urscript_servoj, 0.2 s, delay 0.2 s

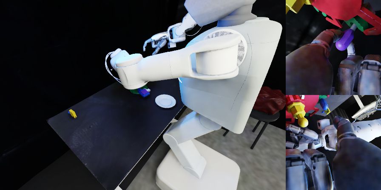R joints 148 -32 -67 120 -31 -35 1, 444 -40 304, 12 60 -79, -99 0 -15, 61, tips -54 -59 203, -53 -134 204, -26 -75 100, -5 -78 93, 13 -85 83. L joints 81 -28 2 63 -69 4 0, 606 4 203, 0 -70 -71, 100 0 1, 19, tips -42 82 194, -42 110 195, -25 77 99, -4 79 94, 15 84 84. Camera -80 660 622, 51 -60 -62, -77 -64 0
servoj([2.5875, -0.5510, -1.1722, 2.0974, -0.5348, -0.6087, 0.0094]) # right
rq_move(92) # right
set_thumb([-0.054, -0.059, 0.203]) # right
set_index([-0.053, -0.134, 0.204]) # right
set_middle([-0.026, -0.075, 0.100]) # right
set_ring([-0.005, -0.078, 0.093]) # right
set_little([0.013, -0.085, 0.083]) # right
servoj([1.4111, -0.4947, 0.0387, 1.0985, -1.2101, 0.0726, -0.0015]) # left
rq_move(204) # left
set_thumb([-0.042, 0.082, 0.194]) # left
set_index([-0.042, 0.110, 0.195]) # left
set_middle([-0.025, 0.077, 0.099]) # left
set_ring([-0.004, 0.079, 0.094]) # left
set_little([0.015, 0.084, 0.084]) # left

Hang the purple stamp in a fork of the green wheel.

rq_move(88) # right
set_thumb([-0.054, -0.060, 0.203]) # right
set_index([-0.053, -0.133, 0.204]) # right
set_middle([-0.026, -0.076, 0.100]) # right
servoj([1.4073, -0.5080, 0.0362, 1.1218, -1.2131, 0.0649, -0.0093]) # left
rq_move(255) # left
